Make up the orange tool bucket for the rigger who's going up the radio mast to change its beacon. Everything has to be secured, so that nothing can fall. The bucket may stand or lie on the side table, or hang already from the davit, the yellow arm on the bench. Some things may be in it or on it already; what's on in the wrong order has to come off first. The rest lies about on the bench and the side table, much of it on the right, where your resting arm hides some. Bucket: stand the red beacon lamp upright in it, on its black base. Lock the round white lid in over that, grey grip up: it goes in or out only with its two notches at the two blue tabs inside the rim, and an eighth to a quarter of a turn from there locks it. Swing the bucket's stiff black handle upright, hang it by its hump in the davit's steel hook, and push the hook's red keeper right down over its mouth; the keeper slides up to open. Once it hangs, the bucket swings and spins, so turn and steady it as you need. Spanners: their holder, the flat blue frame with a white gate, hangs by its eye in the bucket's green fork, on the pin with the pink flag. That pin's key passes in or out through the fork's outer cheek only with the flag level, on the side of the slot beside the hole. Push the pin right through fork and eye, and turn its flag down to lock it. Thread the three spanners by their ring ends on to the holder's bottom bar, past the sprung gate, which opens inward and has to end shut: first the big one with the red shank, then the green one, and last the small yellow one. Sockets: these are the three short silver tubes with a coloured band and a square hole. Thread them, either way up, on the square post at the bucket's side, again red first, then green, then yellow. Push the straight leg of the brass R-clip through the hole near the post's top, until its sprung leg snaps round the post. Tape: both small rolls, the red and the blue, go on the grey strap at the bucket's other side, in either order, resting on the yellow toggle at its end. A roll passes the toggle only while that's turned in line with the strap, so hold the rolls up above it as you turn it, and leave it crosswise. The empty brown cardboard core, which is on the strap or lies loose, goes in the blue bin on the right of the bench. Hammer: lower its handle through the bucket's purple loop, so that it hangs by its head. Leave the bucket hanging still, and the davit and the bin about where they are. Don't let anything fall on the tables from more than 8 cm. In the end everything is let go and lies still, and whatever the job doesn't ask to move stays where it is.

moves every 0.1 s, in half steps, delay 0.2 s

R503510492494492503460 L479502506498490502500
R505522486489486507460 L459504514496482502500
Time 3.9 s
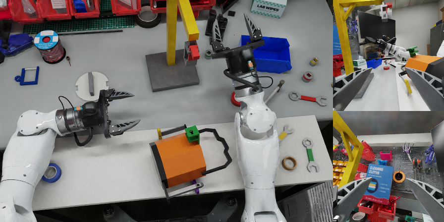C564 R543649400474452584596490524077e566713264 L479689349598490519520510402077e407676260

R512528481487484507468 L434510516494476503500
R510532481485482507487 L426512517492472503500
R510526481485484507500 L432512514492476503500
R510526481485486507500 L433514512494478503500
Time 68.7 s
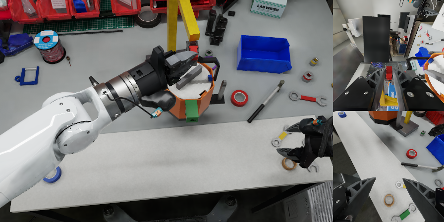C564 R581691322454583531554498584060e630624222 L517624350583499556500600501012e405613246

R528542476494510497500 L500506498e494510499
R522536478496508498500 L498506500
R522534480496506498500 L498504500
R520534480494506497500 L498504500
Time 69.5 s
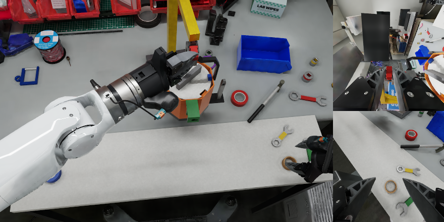C564 R591704316460586533563499578060e627620216 L517624350581499558500600501012e405613245

R511516489498502500500 L498504500
R511516489496504498500 L498504500
R511516489496504498500 L498506500
R507512491 L498504500
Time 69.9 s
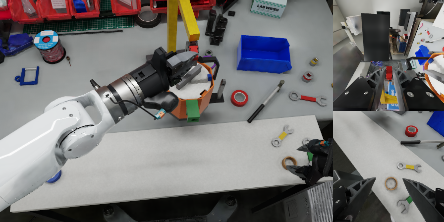C564 R593706315461586533564500577060e627620215 L517624350581499558500600501012e405613245

R503510492 L500504500
R503506494 L500504500
R503506494 L500504500
R503506492 L500504500
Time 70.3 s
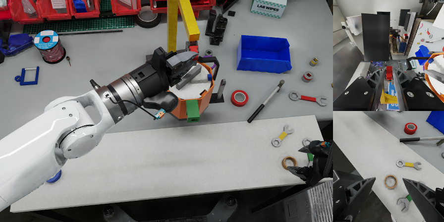C564 R594708315461586533564500576060e628621217 L517624350581499558500600501013e405613245

R503506492 L500504500
R503506494 L500504500
R503506494 L500504500
R501506494 L500504500
R503506494
R503506494
R501506494
R503506494
R503506494
R506534499 L500504500498498500515
R510564505 L500504500498498500515
R508562501 L500502500500500500511
R505552494 L481492486
R503550494 L462492475
R501536490 L447492467
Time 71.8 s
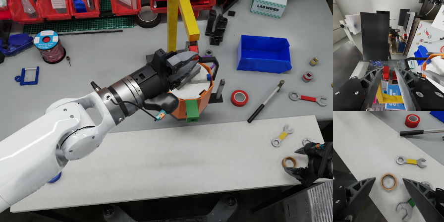C564 R594718317461586533564499576060e629623220 L515626349581500558500600500027e402616242

R503516490 L444490471
R505506494 L450490475
R503506494 L458480480
R503506494 L465480485
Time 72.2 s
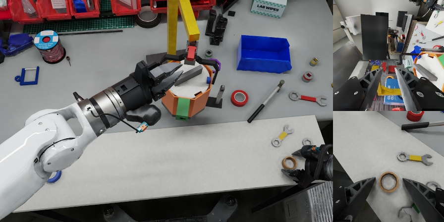C564 R594721316461586533565500576060e630624221 L506628344581502558499600499027e398623236

R503506494 L473482490
R503506492 L479484490
R503506492 L483486490
R503506494 L485486493
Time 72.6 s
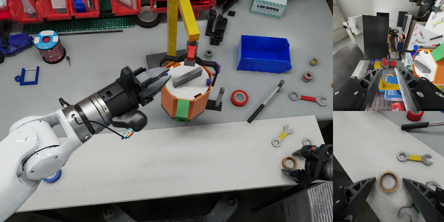C564 R594721317461586533564500576060e630624221 L500628341581501559500600499027e395630231

R503506494 L485486493
R503506494 L485486493
R503506494 L485486493
R503506492 L490486495
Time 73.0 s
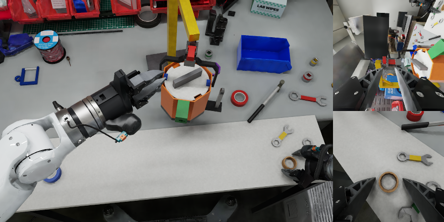C564 R594721317461586533564500576060e630624221 L498628339581501559500600499027e394634229

R503504494 L496486500
R502502496 L498488500
L498488500
L498488500
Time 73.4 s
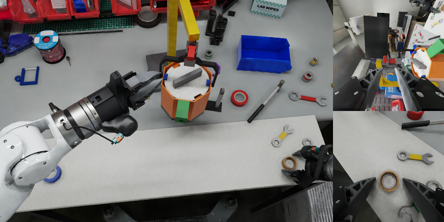C564 R594721316461586532564500576060e630624221 L497628339581500559500600499027e393636228

L498488500
L498488500
L498492500
L500494500
L500496500
L500496500
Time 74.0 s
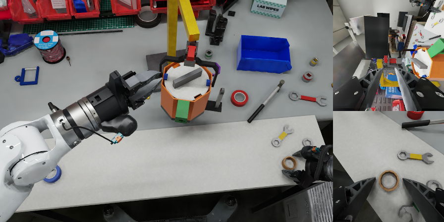C564 R595721316461587532565500576060e630624221 L496627339581500559500600500027e393636227

L500496500
L500496500
L500496500
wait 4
R500500500500500500460
R500500500500500500460
R500500500500500500460
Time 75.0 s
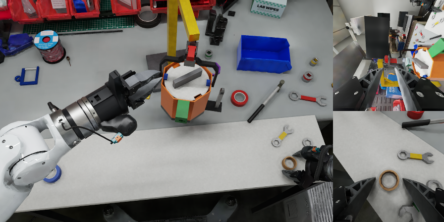C564 R595721316461587532565500576046e630624221 L496626339581499559501600500027e393636227

R500500500500500500460
R500500500500500500460
R500500500500500500460
R500478502 L485510515492494495500
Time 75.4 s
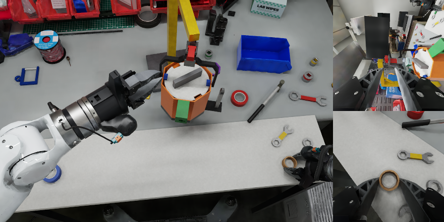C564 R595721316461587532565500576040e630623221 L496626339581499559501600500027e393636227

R500454502 L467522529487490491500
R497448532508508505490 L454534538483488488500
R495454556511516509490 L448538544479486486500
R497464556509514509490 L452536540481486486500
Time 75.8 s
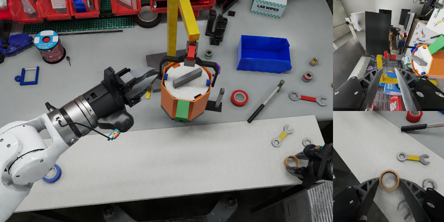C564 R595715317461586534566501575040e629623220 L491629343578499563506600494027e393637227

R496472562509514509490 L455534536483488486500
R496480572511518509490 L455536536481488486500
R495484576511518511490 L452536538481486486500
R495486574509518511490 L453538534483486486500
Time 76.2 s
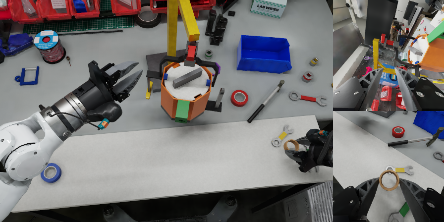C564 R594710330460581544575501566040e631627223 L482635351572500570517597482027e393639227

R497484576507518509490 L451540534483486486500
R495482576507518509490 L449538536481486486500
R496486546505510507490 L470524521489492493500
R496488544505508507490 L470526517489492493500
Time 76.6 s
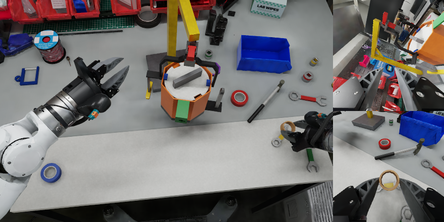C564 R593707346461575553583504555040e634635230 L471642359564502577529592473027e393640227

R498484564505514507490 L460534524485488489500
R495480576505516507490 L449542532481484486500
R495476576505516509490 L449542530483484486500
R495474576505516509490 L451540528483486486500
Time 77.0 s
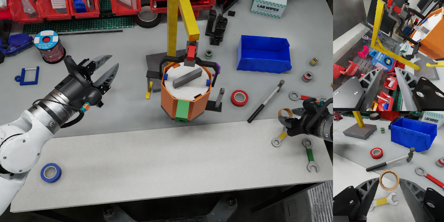C564 R593706356463573558588506548040e635641236 L464647363559505581538587467027e393640228

R495474576505516507490 L451542530483486486500
R495474576504516504490 L451542530483486488500
R495474574502516504490 L451544528481486488500
R493472576502516504490 L452542526483486488500e499504508
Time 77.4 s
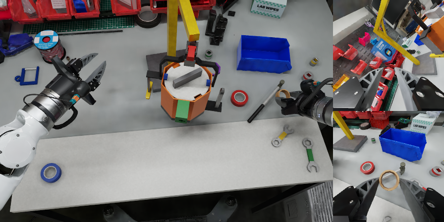C564 R592703370468570563592508537040e634650246 L454653369551508586550578463027e393640229

R496478546502510504490 L473530514491492493500e500508504
R496480546500512502490 L471540511487490491500
R502482562496520498490 L456540520483486488500
R489476575496518502490 L450538526485486487500
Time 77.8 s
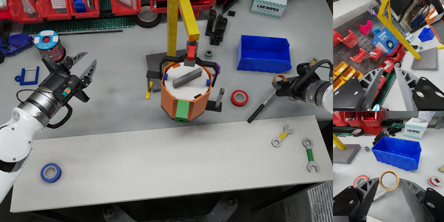C564 R593700382475571566596509527040e630658258 L446659373544513589559571461027e393639231

R493472574494520499490e461484581 L448544525483484486500
R500474572492524495490 L446550525481484486500
R502472562493522493490 L454542522485486489500
R499476554493522493490 L454546522483486488500
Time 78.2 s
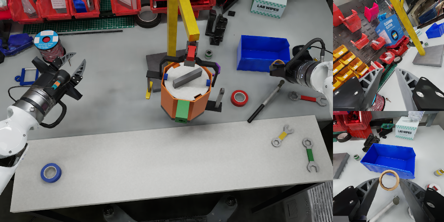C564 R592697396486575565599509511040e622659272 L435666379535518592570559461027e393637233

R503478553493524491490 L450548524481484488500
R494482544493518493490 L454544520485486491500
R498480540493520493490 L456542518485486489500
R502478540493524491490 L448546521483482486500
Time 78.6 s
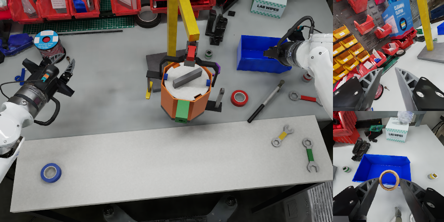C564 R591694406499579561600505496040e612652286 L425673384527525593579549463027e395635237

R495480536495520493490 L454542518485484489500
R496488518496510498490e468464521 L456544518485484489500
R502494504e494468503 L450546520483482486500
R512492501 L456542516485486489500
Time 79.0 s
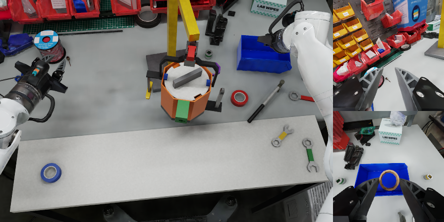C564 R590692412509582556599501483040e602647294 L413682388517533593589535471027e396633243

R506496503 L458544516485486489500
R500498502 L452550518483482486500
L461544513485486491500e508510527
Re504478496 L461544513485486489500e507512529
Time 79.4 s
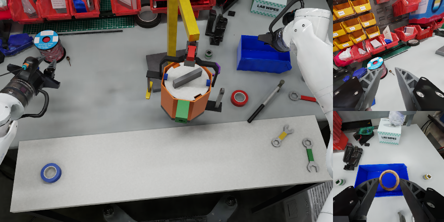C564 R591691412510582556598500482040e601644294 L404688392510540591595524479027e398633248

Re504474496 L451552514483482484500
R510494501 L459548510485484491500
R504494500 L465542511487484491500
R500496500 L463542511487484489500
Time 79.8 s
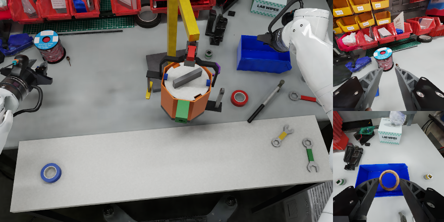C564 R591691412510582556598500483040e601642294 L394696395503549587598515488027e400634254

L463542509489484489500
Re502482496 L482528504493492493500
Re502478496 L486524503492494495500
R506494501 L484522505493492493500
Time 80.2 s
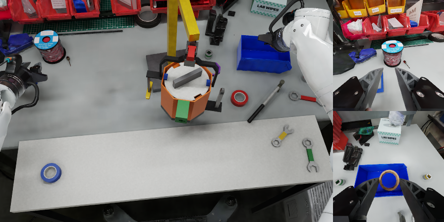C564 R590691412509582556598501482040e601641294 L387701397498554584600507498027e402635259

R500496500 L486524505494492495500
L490522501494494495500
L490520499494496495500
L490514501496496498500
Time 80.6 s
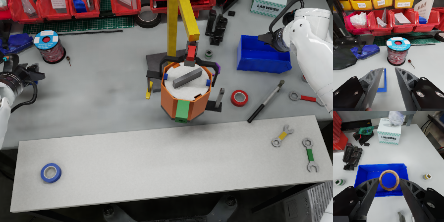C564 R591691412510582556598500482040e602639293 L383705398495557582600503504027e404636263

Re498480498 L492516501496496498500
Re498478496 L492516501494496495500
R506496501 L494516499494496495500
L500510500
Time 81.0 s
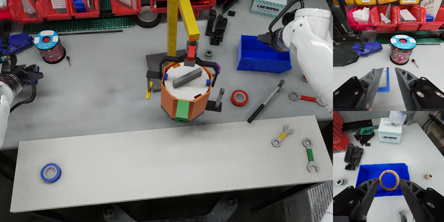C564 R591691412510582556598500482040e602637293 L381707398494559580600501507027e405637264

R496498502 L502508498
R496498502 L500506498
L500506498
L502504498
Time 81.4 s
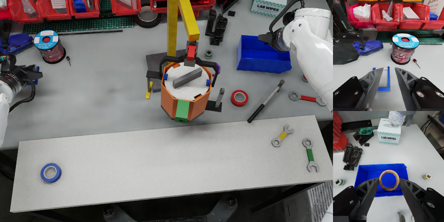C564 R591691412510582556598500482040e601636293 L380707398493560580600500508027e405638265

L502504498
L502504498
L502504498
L502504498
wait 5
R501514512 L502530496
R502526526 L503558490500498500500
R504530520 L501562486
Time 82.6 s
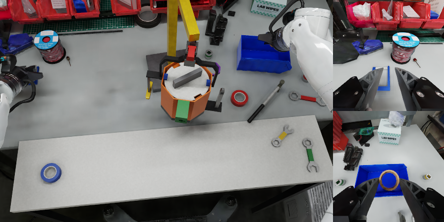C564 R591691413510582557598500483040e600637294 L381709398494560580600500508027e405639266

R507546517500500500490 L497550492
R506560519 L494542497
R505554510 L500532500
R504546504 L504514500
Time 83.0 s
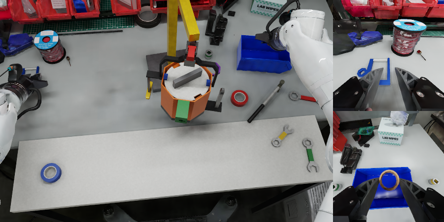C564 R591699418509581558599501483040e596640296 L381720397493560580600500509027e405642266

R504542500 L502504500
R502542496e498504502 L502504500
R500534498e498500502 L502504498
R506522499 L502504498
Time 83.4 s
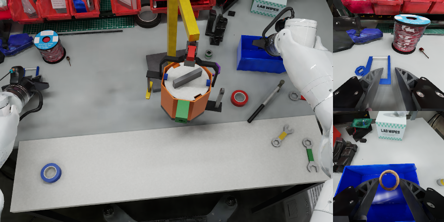C564 R591708418509582557599501483040e595643298 L381721397493560580600500509027e406643267

R502518500 L502504498
R502520498 L502504498
R502520498 L502504498
R502518498 L502504498
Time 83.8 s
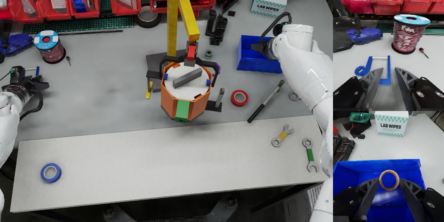C564 R591711418509581557599501483040e594643298 L381721397493560580600500509027e406643267

R502520498 L502504498
R502516498 L502504498
R502510498 L502504498
R500504500 L500504498
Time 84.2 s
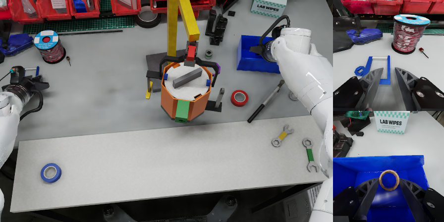C564 R591714418509582557599501483040e594644298 L381721397493560580600500509027e406643267

L500504498
L500504498
R502504498 L500504498
R502504498 L500504498
L500504498
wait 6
R500500500500498500514 L500506498500498500473
R500500500500498500511 L500510498500498500473
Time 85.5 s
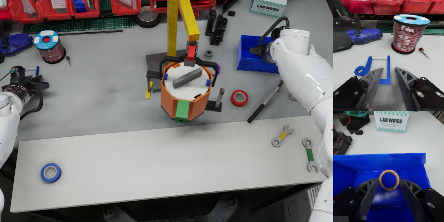C564 R591714418509582557599501483040e594645298 L381721397493560580600500509027e406643267

R500500500500500500508 L500510498500500500488
L500508498498500500494
R498474500 L498508496498500502494
R498448502 L498508496498500502494
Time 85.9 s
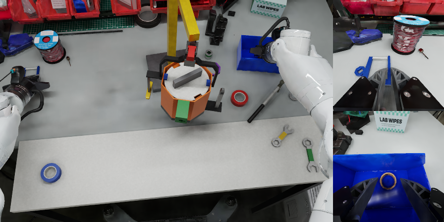C564 R592715418509582557599500483050e594644298 L381721397493559580600500509007e406643267

R498414504 L500488496
R500396504 L501466494
R521420490500504502500 L515450489506506505494
R545454472498508502500 L523436486515510511494
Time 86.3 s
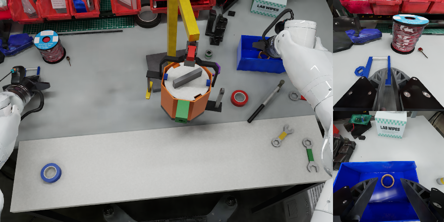C564 R592701417510582556599500484050e596640297 L382721396493562579600500508007e405642265

R549476468498508502500 L521440486515508509494
R543490468498506502500 L523452486517510508494
R545502464498506502500 L529462485519512512494
R556508459496508502500 L532474477517512512494
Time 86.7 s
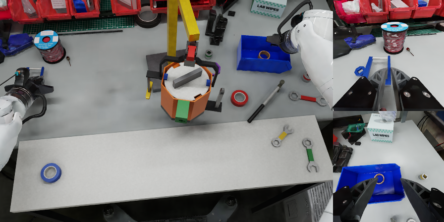C564 R601696411512583554598500478050e602636293 L389714392497554584600508499007e401639258

R532502475498506502500e522486480 L517474489514506505494
R530502477498506502500e520484480 L515474489513506507494
R547504466498506502500 L528470484517510512494
R564510458496510502500 L536472479517514512494
